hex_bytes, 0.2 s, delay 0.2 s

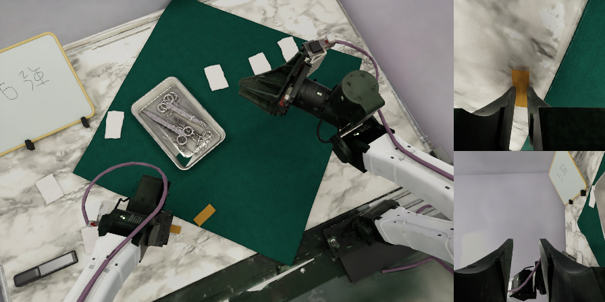R 41 525 249, -87 2 48, 1 100 -1, 34. L -154 759 -19, -16 99 3, 19 0 98, 16. Camera 774, 0 97 22, 100 0 0

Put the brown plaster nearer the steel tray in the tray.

8008008008008008009B788390D6CC7BA81A813FFF
